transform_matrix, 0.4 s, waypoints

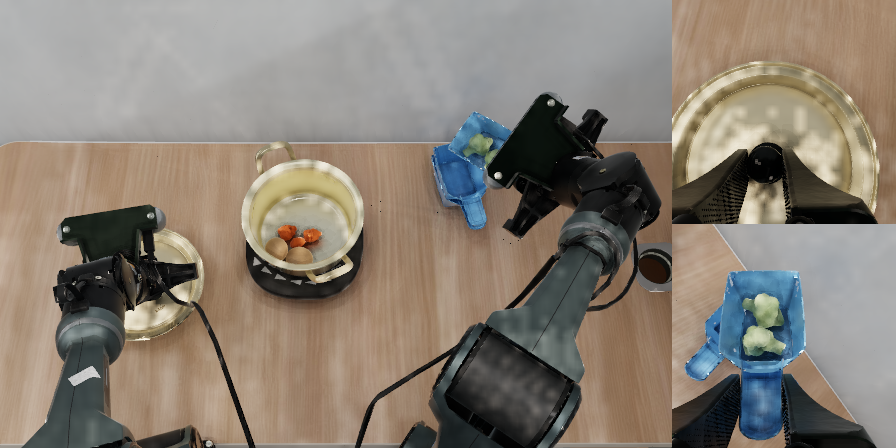R 352 -272 175, 58 20 -79, 72 -57 39, 25. L 239 220 78, 46 9 -88, 20 -98 0, 22. Camera -120 -42 976, 44 1 -90, 1 -100 0
right matrix: 0.373 0.721 0.584 0.352 0.796 -0.572 0.199 -0.272 0.477 0.391 -0.787 0.175; gripper: 0.025
left matrix: 0.868 0.197 0.456 0.239 0.173 -0.980 0.095 0.220 0.466 -0.003 -0.885 0.078; gripper: 0.022

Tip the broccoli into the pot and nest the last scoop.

right matrix: 0.234 0.743 0.627 0.347 0.906 -0.400 0.136 -0.210 0.352 0.536 -0.767 0.187; gripper: 0.000
left matrix: 0.868 0.196 0.457 0.239 0.171 -0.981 0.095 0.220 0.467 -0.004 -0.884 0.078; gripper: 0.000
